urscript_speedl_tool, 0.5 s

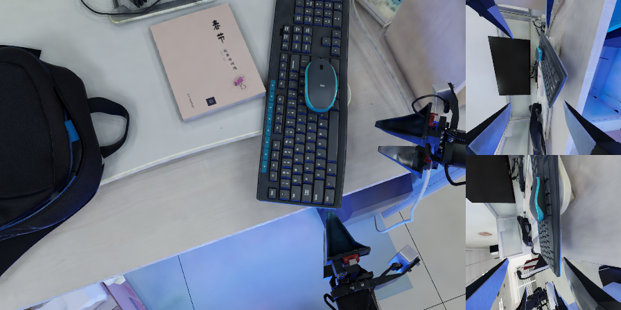R 247 655 255, -89 35 30, 33 94 -11, 87. L 152 673 113, -23 13 97, 16 98 -10, 85. Camera 795, 0 94 33, 100 0 0

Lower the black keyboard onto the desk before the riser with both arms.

speedl(in_tool([0.002, 0.005, -0.007, 0.01, 0.00, 0.02]), a=5) # right
rq_move(1) # right
speedl(in_tool([0.004, 0.005, 0.001, 0.01, 0.00, -0.02]), a=5) # left
rq_move(7) # left
